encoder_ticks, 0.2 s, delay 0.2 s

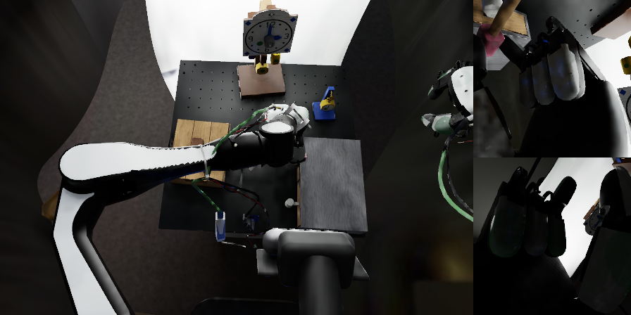R joints -3 -25 41 98 27 -160, 462 -284 231, 39 52 -76, -92 18 -34, 29, tips 40 99 69, 43 47 77, 23 76 1, 39 72 -12, 53 71 -25. L joints 12 -88 62 54 55 -28, 406 -45 75, -28 -66 -70, 94 -5 -33, 16, tips 34 -94 74, 36 -55 81, 15 -76 10, 30 -76 -4, 44 -76 -15. Camera 114 81 784, 36 2 -93, 6 -100 0
2014,1766,2512,3158,2350,227,29,40,99,69,43,47,77,23,76,1,39,72,-12,53,71,-25,2189,1050,2750,2662,2677,1732,16,34,-94,74,36,-55,81,15,-76,10,30,-76,-4,44,-76,-15

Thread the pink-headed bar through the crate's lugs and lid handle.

2012,1768,2513,3154,2351,230,35,40,98,68,43,48,76,23,76,1,39,72,-12,53,71,-25,2193,1080,2734,2660,2663,1738,0,34,-94,74,36,-55,81,15,-76,10,30,-76,-4,44,-76,-15
